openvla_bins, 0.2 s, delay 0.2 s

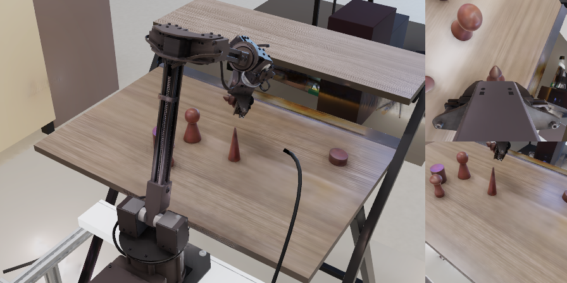R 57 -79 1141, -19 41 89, 9 -90 43, 33. Camera 680, 0 -81 -59

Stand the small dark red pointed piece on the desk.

140 139 117 130 127 155 0
